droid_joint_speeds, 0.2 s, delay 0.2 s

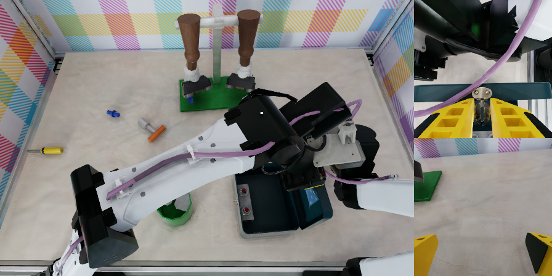R joints 1 91 22 43 -4 3, 384 -292 67, 90 7 -43, 4 -100 -7, 94. L joints -64 126 131 -63 12 18, 201 -197 204, 3 -56 -83, -100 -7 1, 17. Camera 1 -3 701, 49 2 -87, 0 -100 -2

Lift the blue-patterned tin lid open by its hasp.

[0.00, 0.00, 0.00, 0.00, 0.00, 0.00, 0.00, -0.03, 0.29, 0.50, -0.24, -0.04, -0.01, 0.88]
